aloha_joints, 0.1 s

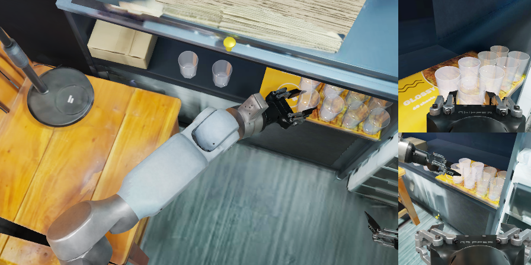R joints -112 77 73 136 17 -32 -38, 295 -339 128, 78 19 -60, 26 -97 2, 104. L joints 10 -76 39 -70 -41 18 16, 572 -225 71, 35 -83 -44, -92 -39 0, 48. Camera 124 84 1196, 33 -3 -95, -9 -100 0
[0.181, -1.330, 0.675, -1.227, -0.708, 0.313, 0.282, 0.46, -1.952, 1.347, 1.272, 2.372, 0.296, -0.563, -0.670, 1.00]

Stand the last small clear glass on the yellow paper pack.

[0.182, -1.331, 0.676, -1.224, -0.708, 0.309, 0.283, 0.63, -1.952, 1.347, 1.272, 2.372, 0.296, -0.563, -0.670, 1.00]
